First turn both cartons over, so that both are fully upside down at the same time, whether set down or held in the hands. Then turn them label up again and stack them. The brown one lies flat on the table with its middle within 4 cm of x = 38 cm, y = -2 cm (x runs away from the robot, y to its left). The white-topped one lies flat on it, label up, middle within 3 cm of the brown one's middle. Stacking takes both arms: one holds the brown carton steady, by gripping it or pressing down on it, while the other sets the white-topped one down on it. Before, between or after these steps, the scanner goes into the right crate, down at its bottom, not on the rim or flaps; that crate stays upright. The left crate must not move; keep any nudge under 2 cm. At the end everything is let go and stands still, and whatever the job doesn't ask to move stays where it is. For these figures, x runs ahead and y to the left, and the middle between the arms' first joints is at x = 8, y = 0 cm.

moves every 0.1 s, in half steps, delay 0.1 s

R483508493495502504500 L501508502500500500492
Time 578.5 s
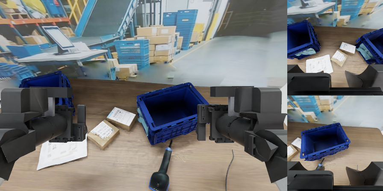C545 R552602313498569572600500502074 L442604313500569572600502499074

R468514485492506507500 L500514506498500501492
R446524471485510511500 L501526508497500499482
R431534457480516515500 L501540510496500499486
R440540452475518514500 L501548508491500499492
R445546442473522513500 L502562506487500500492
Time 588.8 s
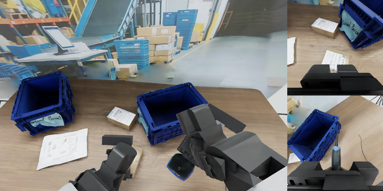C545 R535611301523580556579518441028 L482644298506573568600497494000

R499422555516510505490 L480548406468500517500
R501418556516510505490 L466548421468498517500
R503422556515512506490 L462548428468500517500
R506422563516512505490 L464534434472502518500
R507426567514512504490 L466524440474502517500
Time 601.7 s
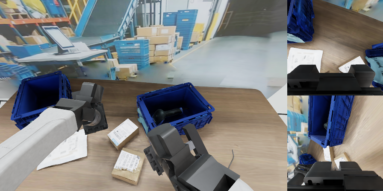C545 R500618301483575564545564437000 L454628327485584552595499530035

R444536445501490529500 L503480478515536501508
R448530450503492528500 L502482480513532500510
R452528455502492527500 L502486480513530500505
R455524460501492523500 L503486482511526501500
R467510475500496519500 L503490482508518499500
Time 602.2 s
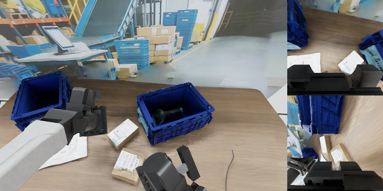C545 R493627291470571564539570440000 L454626325496580559599498510046

R477502487500496513500 L503488478511526501510
R482496491499498509500 L503486470513536500510
R488502489497496505500 L501488470511530501505
R491506486497496503500 L502484474511532501508
R491508484496494501500 L507486477513532502509
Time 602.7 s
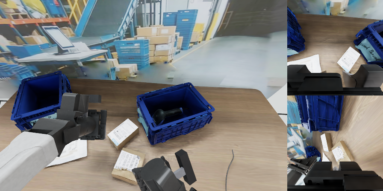C545 R491626290466568566534574442000 L454625322506577563600497494058

R491510484494494502500 L506492473511532503505
R493512483494494500500 L505492469511534503508
R493512483494494500500 L505490471511534501510
R493512483494496500500 L505490471513536500505
R493512483494496500500 L507492475509526501500
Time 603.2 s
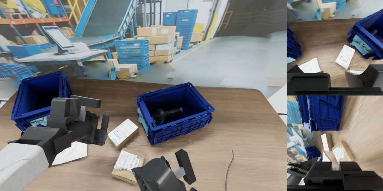C545 R490626290466567566534574442000 L455623319518573566597499475075

R493512483494496500500 L506496479506518500500
R493512483494494500500 L505498484504510501500
R493512483494494500500 L501502485
R495512485496496499500 L499502484
R496512487496496499500 L499502484
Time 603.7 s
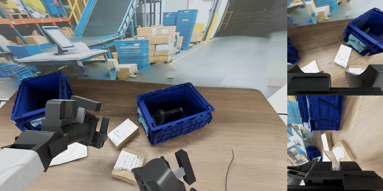C545 R490626290465567566534574442000 L456622319524571566594500466075

R496512487496496499500 L499502484
R496512487496496499500 L498502482
R496512487496496499500 L498502482
R496512487496496499500 L498502482
R496512487496496499500 L499500484
R496512487496496499500 L499500484
R497512490 L498500486
R498506494 L498502488
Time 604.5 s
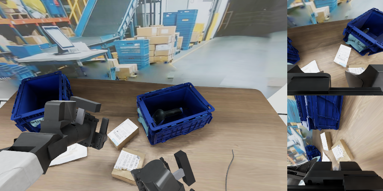C545 R490627289464568565534574442000 L456622318524570567594500466075

R499504496 L498504488
R499504498 L498504488
L498502488
L498502488
L498502488
L499502490
L499502490
L499502490
L499502490
L498502488
L499502490
L498500494
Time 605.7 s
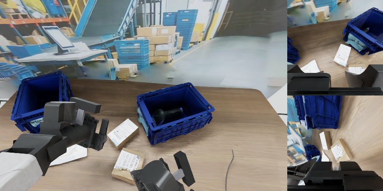C545 R489627288464568564535573441000 L456622317524570567594500466075

L499500496
L499502496
R491510511 L499502496
R484520522 L499502496
R469534542 L499502496
R460540557 L499502496
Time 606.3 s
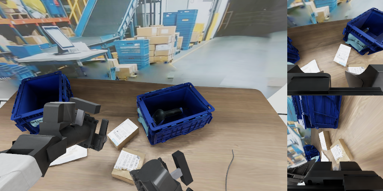C545 R488631290465570562536572440000 L456622317524570567594500466075

R462524557
R456512567508500506500
R450500579511500509500
R456488571514500510500
R469494554513500508500
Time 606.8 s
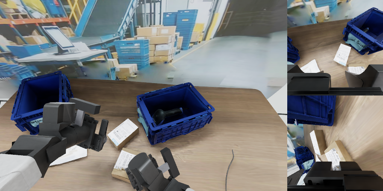C545 R481643297466573559537568437000 L455622317524570567594500466075

R479498538513500506500
R487510532509500503500 L512504505503506503500
R495522523 L523510512506512506500
R508528510501500496500 L544516526515522514500
R520538498494498489500 L561522539523532520500
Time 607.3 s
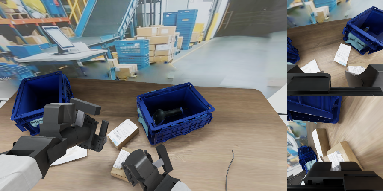C545 R478643301463568563534573441000 L456623317525570567593502464075

R528548489490498482500 L573528550527538525500
R534556483487498479500 L569534557530536526500
R541566476483498474500 L566536561530534528500
R548574472480498471500 L564534561533534529500
R554582466477498468500 L559534559531532526500
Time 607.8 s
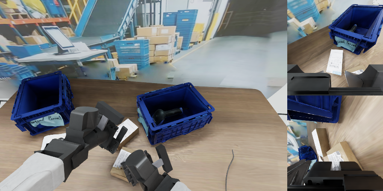C545 R478644301462568563534573441000 L470628323535563569579519442075

R563590461474498464500 L553538554529528524500
R576592456473500462500 L532544540521518518500
R590596454472500461500 L518546528514508512500
R605600447472500459500 L508550518509502508500
R601598448472500459500 L507538515506500506500
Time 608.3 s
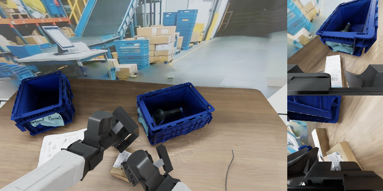C545 R478644300461568563534574441000 L477635329541558571567534434075

R609600446471502457500 L506540513504500505500
R597600448469502455500 L506530513
R614598442469502457500 L501532515
R605598443469502457500 L499528511
R600598444469502457500 L501526508
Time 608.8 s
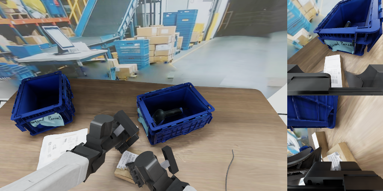C545 R485644299461567563533574442000 L478639330541556572566536435075

R605598441467502458500 L497530509
R601596442467502458500 L497530509
R597598441467502458500 L496530508495498504500
R604596437468500460500 L489526512495498504500
R600594438468500460500 L489524512
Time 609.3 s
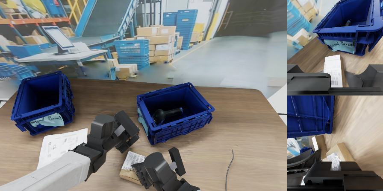C545 R489644299462567563533574441000 L478640331541556572566537435075

R594596440468500460500 L491522511
R599594436466500461500 L493520517
R593594438467502462500 L495518516
R612592432467502462500 L493526511494500502500
R599592434467502462500 L497522509
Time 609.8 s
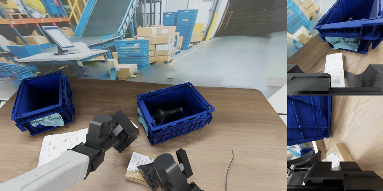C545 R495644297462567564533574441000 L475641332539557572566537435075

R610590431467502464500 L496528506492500502500
R592590434465500465500 L497528505492500502500
R604586431466500467500 L496538499488498502500
R611584426466500467500 L495548491484498503500
R600584427466502467500 L495544491486498502500
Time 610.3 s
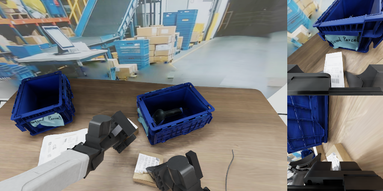C545 R504644296462567564532574441000 L474643332539558571566536434075

R600580425465500471500 L495552485482498504500
R600578425466498473500 L493560479478498505500
R612574424467500477500 L491572471474496504500
R609572420468500479500 L488582464470496505500
R600568419467496481500 L488578464472496505500
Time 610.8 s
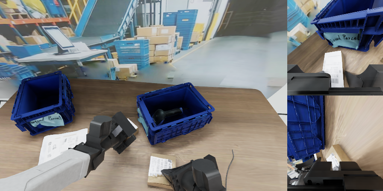C545 R521644294466567566531574441000 L474645332539559571566535434075

R592564420468494485500 L488578464472496505500
R564564425466494486500 L490578463472496505500
R535562428468492485500 L490578463470496505500
R513546437471492488500 L485572467463496497494
R509530444474492490500 L482566472456494489494
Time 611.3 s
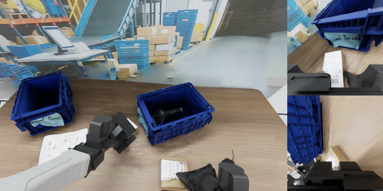C545 R531644292467567566532574441000 L474644332539559571567535434074

R507502456477494495500 L482560476450492483493
R503472470485494499500 L482558476445490480500
R503468478489494499500 L484560470448490483500
R506448492497488499500 L485560467446492482500
R509432501503484497500 L486556469445492480500
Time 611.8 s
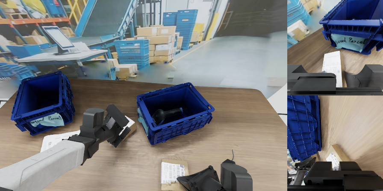C545 R530642287465571561535571438000 L472643335546559566570521432065

R522440497505472488500 L483552474441490475500
R531460486500462481500 L486550477443490472500
R538486469493452479500 L487548479443492472500
R537498459489446480500 L489546480445492472500
R538498454491440484500 L489544485441494469500
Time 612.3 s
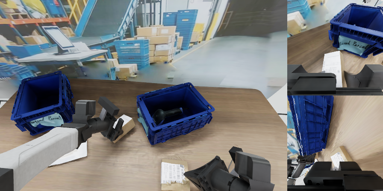C545 R536633288461572557549569446000 L469641338556561557572499431065

R540492455494438489500 L489540487440494465500
R542488461498438501500 L489538491440494463500
R543490463499438509500 L489536491441494462500
R542492467500440521500 L490536489443490462500
R541490472505444528500 L492536488445486461500
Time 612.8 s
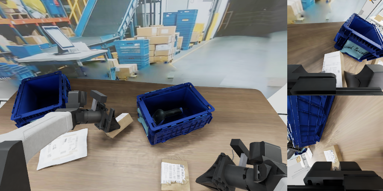C545 R545635284446576537565565460000 L466639342569557545569469435065

R544488481512452536500 L492536490445482461500
R544488488518460543500 L493536492445480461500
R529484491517472532500 L493534492447478460500
R511480490515482520500 L494534494449474460500
R499476492513488508500 L497532497453470460500
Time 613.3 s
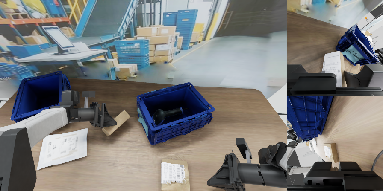C545 R553637282425561524556579476000 L463639344577548542564442449065

R501478497508494504500 L497532503459468459500
R505482503507496502500 L497530505464468459500
R506484504 L497526509467468458500
R508484504 L500514513475476468500
R508486504 L502500514481486479500
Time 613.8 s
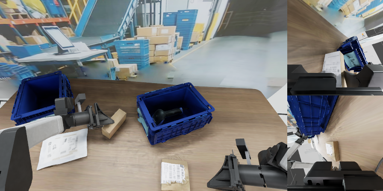C545 R552636281422558524555581481000 L461640344578538550556422472065

R508486504 L501478516487494487506
R508486506 L499458517492498490506
R508486506 L494432515497498497507
R508486506 L489412506499496503500
R508486506 L491426499497496503500
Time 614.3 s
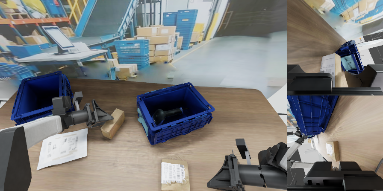C545 R552636281422558524555581481000 L460634345578536551553418476073

R508486506 L500422481502494512495
R508488504 L506428467505492522495
R504494501 L511438456504490526500
L520464451501490523486
L532494456495492518483
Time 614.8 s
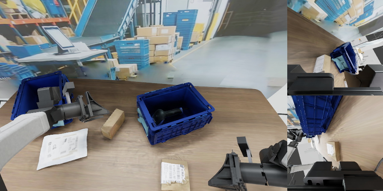C545 R553634282422558524555582483000 L459618341573537557560425471063

L536522463490492514494
L532528471489492512507
L523518480493492511500
L518504490499492509500
L517496494501494508500
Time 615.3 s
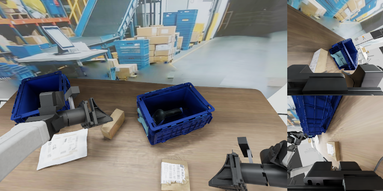C545 R553634281422558524555582483000 L465619333570543557565429474050

L517496494500494506500
L519496494500494506500
L519498494500494506500
L516498499499494504500
L512498505501494502500
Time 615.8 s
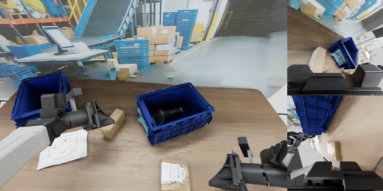C545 R553634282422558524555582483000 L467619330568545558568432473050

L506498506501494502500
L506498506499494503500
L506496506
L506496506
L508494506
